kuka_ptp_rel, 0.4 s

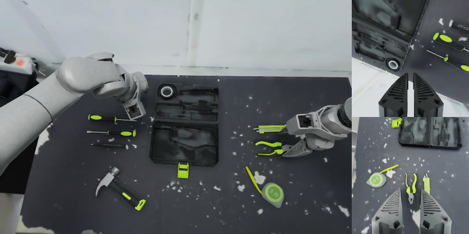R joints 33 -59 -122 -91 27 -22 63, 525 -292 81, 0 16 -99, 100 1 0, 64. L joints -27 32 121 -63 19 -28 -40, 709 192 86, 38 -6 -92, -31 93 -19, 18. Camera 330 56 808, 37 1 -93, 1 -100 -1

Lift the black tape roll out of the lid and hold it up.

R: GRIP(64.9)
L: PTP_REL {A1 -0.72, A2 -4.95, A3 2.34, A4 1.94, A5 12.54, A6 -3.97, A7 9.31}
L: GRIP(17.4)
